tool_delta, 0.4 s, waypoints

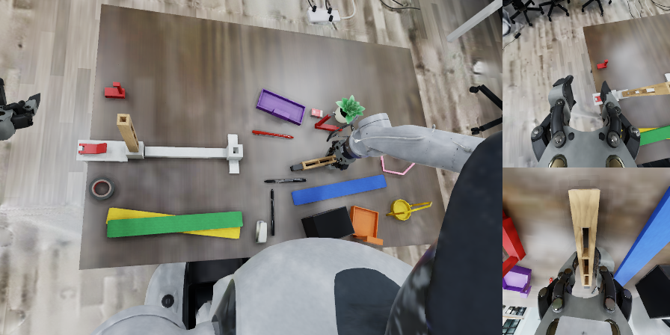R 509 860 276, 0 100 0, 26 0 -96, 28. L -300 605 275, 11 56 82, 99 0 -13, 47. Camera 875, 25 94 25, 97 -26 0

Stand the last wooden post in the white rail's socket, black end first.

R501501462500500500472 L500500500500500500501
